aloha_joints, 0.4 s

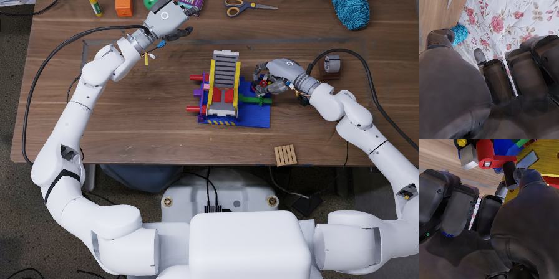R joints -45 -63 -30 -114 -5 0 17, 518 -109 141, -3 50 -86, -100 -7 -1, 15, tips -53 -156 227, -53 -178 227, -25 -142 130, -7 -151 124, 12 -154 121. L joints 17 49 43 -84 49 -26 16, 673 89 262, 55 -38 -74, 62 -41 67, 36, tips -55 142 227, -55 188 228, -20 146 129, -1 148 123, 18 153 118. Camera -14 54 1279, 29 -1 -96, -2 -100 0
[0.296, 0.856, 0.743, -1.473, 0.863, -0.451, 0.287, 0.38, -0.055, 0.142, 0.227, -0.055, 0.188, 0.228, -0.020, 0.146, 0.129, -0.001, 0.148, 0.123, 0.018, 0.153, 0.118, -0.781, -1.105, -0.524, -1.996, -0.083, -0.004, 0.292, 0.15, -0.053, -0.156, 0.227, -0.053, -0.178, 0.227, -0.025, -0.142, 0.130, -0.007, -0.151, 0.124, 0.012, -0.154, 0.121]

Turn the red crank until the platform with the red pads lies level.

[0.296, 0.856, 0.743, -1.473, 0.863, -0.451, 0.287, 0.40, -0.055, 0.143, 0.227, -0.055, 0.188, 0.228, -0.020, 0.146, 0.129, -0.001, 0.148, 0.123, 0.018, 0.153, 0.118, -0.870, -1.209, -0.460, -1.994, -0.024, 0.075, 0.249, 0.00, -0.053, -0.156, 0.227, -0.053, -0.178, 0.227, -0.025, -0.142, 0.130, -0.007, -0.150, 0.124, 0.012, -0.154, 0.121]
